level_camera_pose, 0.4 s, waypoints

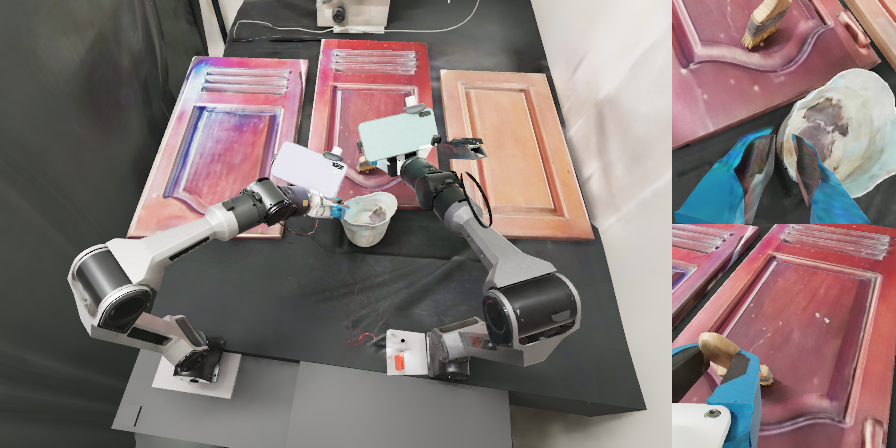R 95 716 601, -22 54 81, 97 0 26, 25. L 11 782 482, 45 76 46, 84 -19 -50, 8. Camera 883, -1 88 48, 100 1 0
R524679400478554581597500526025 L503695370545576546584481450008

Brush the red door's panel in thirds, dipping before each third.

R524681404480557580597500525000 L503695370545576546584480450006
